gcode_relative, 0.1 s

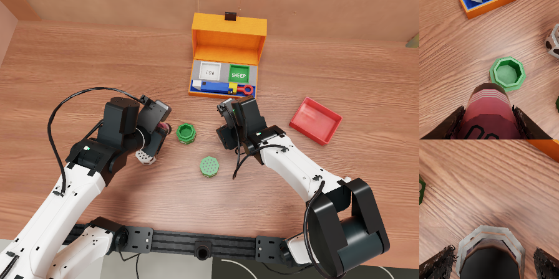R 347 -53 62, 42 32 -85, 59 -80 -1, 62. L 294 141 159, 55 -31 -78, -49 -87 0, 36. Camera 56 -8 814, 32 2 -95, 7 -100 1

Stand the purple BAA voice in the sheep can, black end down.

T1 G91 G1 X0.0 Y0.0 Z0.0 A0.1 B-0.1 C-0.1 S54.8
T2 G91 G1 X0.0 Y0.0 Z0.0 A0.0 B0.0 C0.0 S29.6
